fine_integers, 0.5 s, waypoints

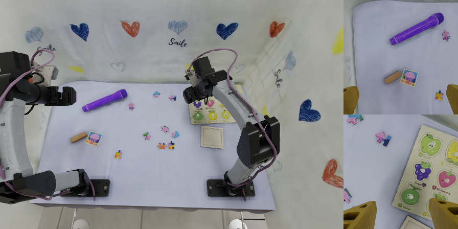R 373 -157 164, 36 19 -91, 44 -90 -1, 55. L 268 352 308, 47 0 -89, 1 -100 1, 94. Camera -114 -46 907, 46 -1 -89, 0 -100 1
37333,-15659,16448,-29001,-6597,-6096,5473,26768,35224,30784,30430,164,7507,9440

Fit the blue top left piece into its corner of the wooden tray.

46762,375,5847,-27131,-11128,-5678,5432,26764,35223,30782,30430,164,7504,9440
